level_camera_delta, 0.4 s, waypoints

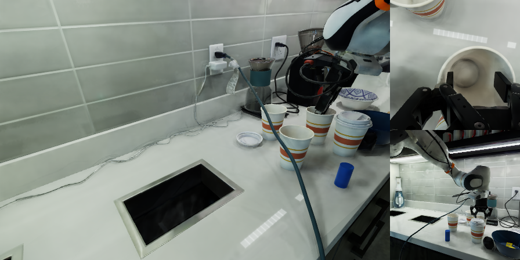R 402 295 638, -17 97 17, 70 0 71, 52. Camera 397, -3 46 89, 100 6 0

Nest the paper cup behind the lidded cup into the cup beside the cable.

R491460504502499502499
